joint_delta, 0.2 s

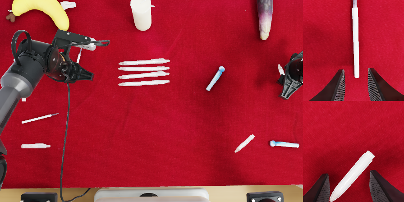R joints -15 122 -73 -3 46 111, 364 -392 21, -2 1 -100, -85 52 2, 42. L joints -13 122 -78 2 52 1, 377 221 45, -2 0 -100, -26 -97 0, 23. Camera 257 -10 853, 5 0 -100, -2 -100 -1

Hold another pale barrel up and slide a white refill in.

R501505506498483499499 L500500500500500500501
